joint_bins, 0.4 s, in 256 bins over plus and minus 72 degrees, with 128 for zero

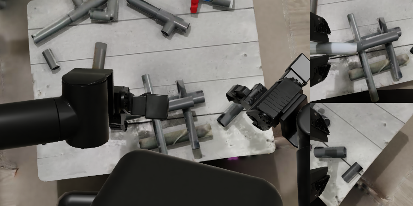R joints -1 -4 -3 -80 -79 48 -59, 334 -183 77, 11 11 -99, -68 -72 -16, 49. L joints -48 36 -94 -103 11 59 -25, 317 107 124, 9 -13 -99, -99 5 -10, 25. Camera 119 29 1308, 18 0 -98, 2 -100 0

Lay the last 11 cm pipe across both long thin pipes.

128 128 128 128 128 128 128 156 151 94 151 152 134 149 152 46
